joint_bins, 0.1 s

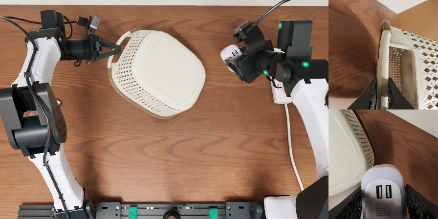R joints 1 89 76 -39 -27 -30, 412 -166 230, 54 44 -72, 64 -77 1, 49. L joints 8 124 98 -49 69 7, 467 170 175, 23 -91 -36, -27 -41 87, 11. Camera 36 37 893, 32 -1 -95, 0 -100 1

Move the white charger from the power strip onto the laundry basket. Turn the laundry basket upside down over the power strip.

131 129 127 131 126 129 19 129 131 128 128 123 132 0
